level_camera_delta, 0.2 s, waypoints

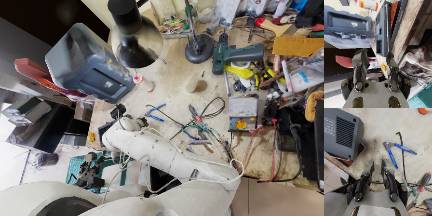R -377 654 113, -23 93 29, 78 0 63, 19. L -603 619 -43, 30 30 90, 11 93 -35, 49. Camera 723, -37 90 25, 92 38 0

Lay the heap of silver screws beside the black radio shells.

R505487495500500500499 L500500500500500500501
